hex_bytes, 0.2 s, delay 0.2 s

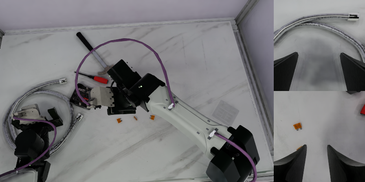R -45 678 196, -49 87 3, -13 -11 99, 42. L -354 717 175, -31 26 91, 95 8 30, 84. Camera 763, 1 94 35, 100 -1 0

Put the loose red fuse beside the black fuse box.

7958D77E973B7E19A57FF800800800800800800000
